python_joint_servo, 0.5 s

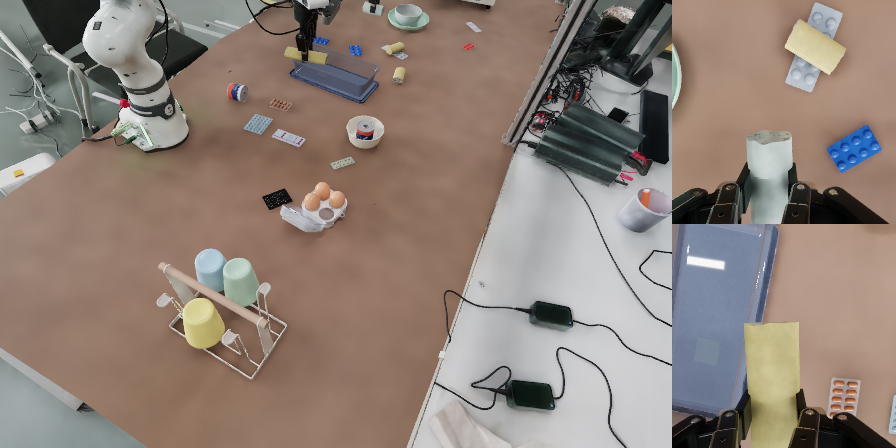R joints 24 4 33 -135 -4 138 49, 271 -102 145, 2 -1 -100, 20 -98 1, 39. L joints -13 -18 -18 -161 -9 144 -27, 316 351 127, -1 0 -100, 8 -100 0, 32. Camera 884 -1138 848, -24 54 -81, 89 46 4
right.servo_j([0.418, 0.065, 0.572, -2.352, -0.071, 2.408, 0.856])
right.gripper.move(0.039)
left.servo_j([-0.231, -0.307, -0.318, -2.818, -0.153, 2.513, -0.472])
left.gripper.move(0.032)

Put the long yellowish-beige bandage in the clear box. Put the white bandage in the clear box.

right.servo_j([0.560, 0.325, 0.550, -2.107, -0.234, 2.374, 1.298])
right.gripper.move(0.000)
left.servo_j([-0.316, -0.270, -0.449, -2.754, -0.178, 2.499, -0.623])
left.gripper.move(0.000)
